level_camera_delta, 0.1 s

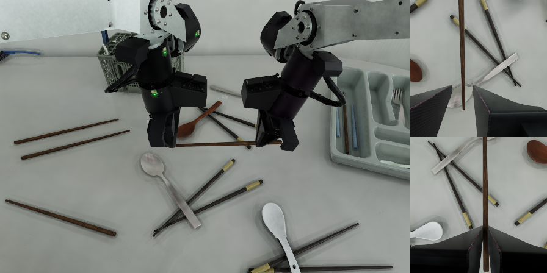R 107 372 348, -26 97 -1, -2 0 100, 6. L -64 353 343, 8 100 -1, 0 -1 -100, 25. Camera 467, 0 72 70, 100 0 0

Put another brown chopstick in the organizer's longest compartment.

R558494501500518501494 L478491491501473498501
